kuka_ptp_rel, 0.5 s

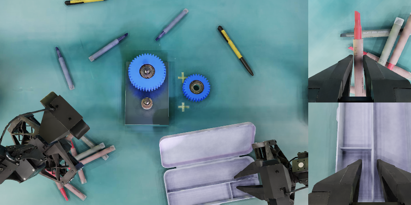R joints 49 4 63 62 -28 -29, -174 -204 16, -13 67 -73, 98 19 -1, 16. L joints -31 -2 40 27 51 -94, -90 178 68, 27 -23 -93, -69 -73 -2, 10. Camera -160 5 804, 21 -2 -98, 0 -100 2

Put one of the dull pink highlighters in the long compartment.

R: GRIP(15.9)
L: PTP_REL {A1 -0.04, A2 1.40, A3 -3.17, A4 -0.77, A5 1.66, A6 2.35}
L: GRIP(0.0)
